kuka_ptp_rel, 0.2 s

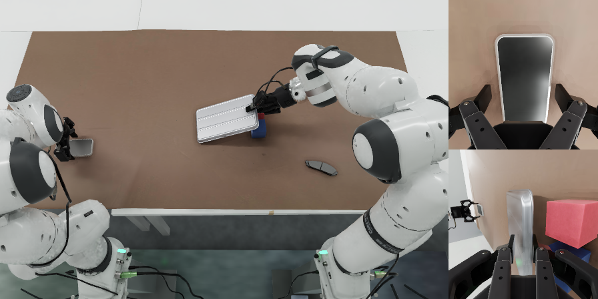R joints 21 9 -8 -131 74 121 -42, 475 -104 88, -6 82 -57, 4 -57 -82, 26. L joints 33 -12 -17 -158 -8 146 -68, 362 542 12, -1 -1 -100, 100 6 -1, 88. Camera -154 -19 1092, 43 1 -90, 0 -100 -1

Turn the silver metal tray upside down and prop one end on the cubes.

R: PTP_REL {A1 -0.46, A2 -0.15, A3 -0.47, A4 -0.15, A5 -0.41, A6 -0.93, A7 -0.34}
R: GRIP(26.3)
L: PTP_REL {A1 -0.14, A2 -0.40, A3 0.13, A4 -0.18, A5 -0.19, A6 -0.17, A7 0.43}
